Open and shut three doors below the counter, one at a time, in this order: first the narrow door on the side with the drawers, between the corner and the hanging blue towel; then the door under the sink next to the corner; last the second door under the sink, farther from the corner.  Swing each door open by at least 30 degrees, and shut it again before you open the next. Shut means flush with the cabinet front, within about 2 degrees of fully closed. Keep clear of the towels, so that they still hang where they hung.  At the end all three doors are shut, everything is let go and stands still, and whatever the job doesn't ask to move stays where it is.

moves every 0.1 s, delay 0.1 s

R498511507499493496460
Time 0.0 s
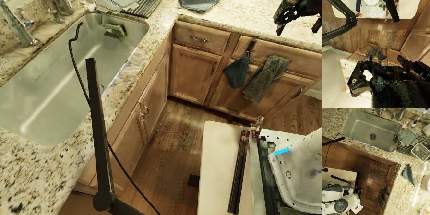C557 R600579370520597511403518514088e605501244

R497522515498486491460
R495533522497480487460
R494540525495477486463
R493542526494476486473
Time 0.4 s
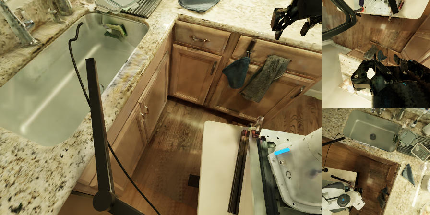C557 R599584373526596513403526503061e604498249

R493541527494476486483
R493540529494476486492
R493539529494476485500
R493539530493476485500
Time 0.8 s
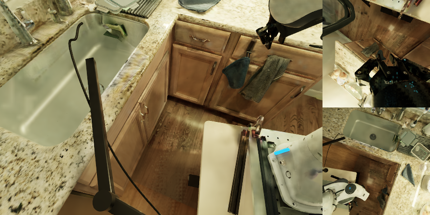C557 R597598381538591516412541477038e602491264

R491538531493476486500
R489537533492477487500
R487538533492477488500
R485537532492479489500
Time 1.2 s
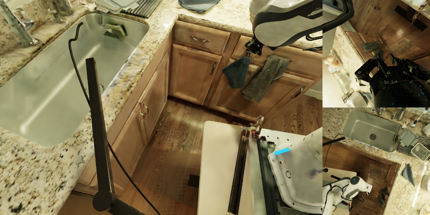C557 R595607387548586520426551456038e599488278

R484537531493480490500
R483536530493482491500
R483535529494483491500
R484535528493483491500
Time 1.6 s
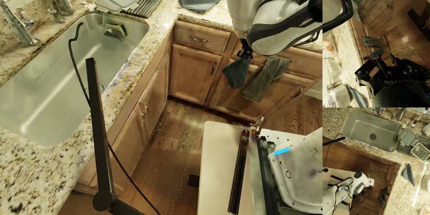C557 R592618394554580526446556438038e601487298

R483536528493483490500
R483538530492482490500
R482540530492481489500
R480542530492481489500
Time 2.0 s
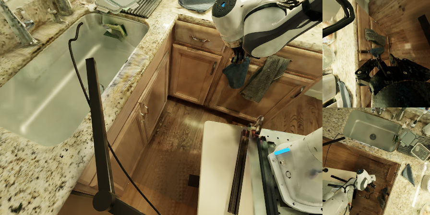C557 R589627401557576532467557425038e607490320

R479543530492480489500
R480543530491479488500
R482542531491478487500
R484541532491478486500
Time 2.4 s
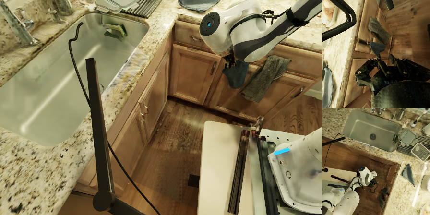C557 R584639408557572539490553416038e611500339

R484540532491478486500
R485540532491478486500
R485540532491477486500
R487540533491477486500
